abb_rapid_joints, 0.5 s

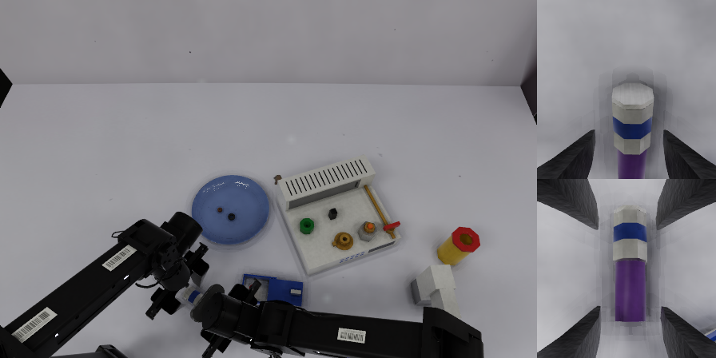R joints 76 99 66 -23 11 17, 130 107 49, 31 49 -81, 84 -54 -1, 41. L joints -30 79 53 -66 10 -87, 168 172 47, -10 -14 -98, 84 -54 -1, 48. Camera -45 -5 877, 52 2 -85, 2 -100 -1
T_ROB_R: MoveAbsJ [76.1,99.2,65.5,-22.6,11.3,16.6], vmax, fine, tool0;
T_ROB_R: g_MoveTo 41.1;
T_ROB_L: MoveAbsJ [-29.7,79.0,53.5,-65.7,9.9,-86.8], vmax, fine, tool0;
T_ROB_L: g_MoveTo 48.5;

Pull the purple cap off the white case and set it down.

T_ROB_R: MoveAbsJ [75.0,104.5,65.0,-17.0,10.3,15.0], vmax, fine, tool0;
T_ROB_R: g_MoveTo 12.4;
T_ROB_L: MoveAbsJ [-31.4,80.6,48.3,-57.9,9.9,-88.6], vmax, fine, tool0;
T_ROB_L: g_MoveTo 16.2;
